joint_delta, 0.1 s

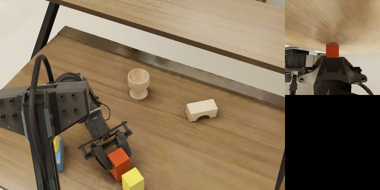R joints 32 35 10 -24 102 -21, 238 67 45, -44 -76 -48, 87 -49 0, 29. Camera -26 -114 604, 58 28 -76, 44 -90 0

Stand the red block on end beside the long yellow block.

R496508501497493503490
